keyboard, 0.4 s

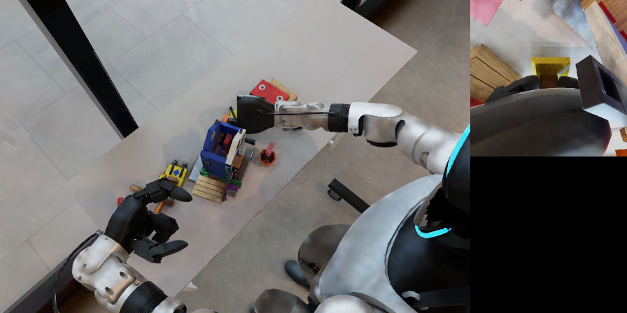R 21 677 410, -17 87 47, -94 0 -33, 22, tips -20 73 128, -21 102 123, -51 43 53. L -81 472 109, 96 -27 -4, 5 5 100, 62, tips 22 41 129, 20 108 127, 47 33 51. Camera 719, 0 91 41, 100 0 0

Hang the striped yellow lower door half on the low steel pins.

R> r3 s1 x20 L> z6
